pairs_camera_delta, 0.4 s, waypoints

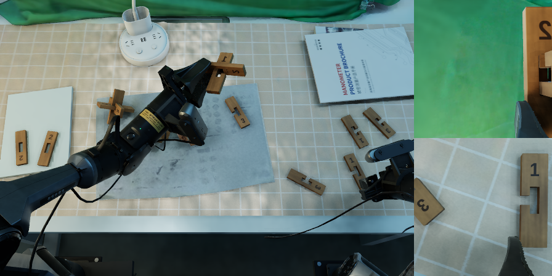R 371 93 815, -13 1 99, 94 -31 13, 44. L -3 -125 686, 67 -71 21, 27 50 82, 24. Camera 855, 0 -38 -92

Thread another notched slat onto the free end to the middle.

R: position x=+1 y=+8 z=+19 rotation rx=-0.8 ry=+0.1 rz=+0.9 grip=+1 | L: position x=+2 y=-5 z=+3 rotation rx=+11.0 ry=-3.3 rz=+4.1 grip=-24
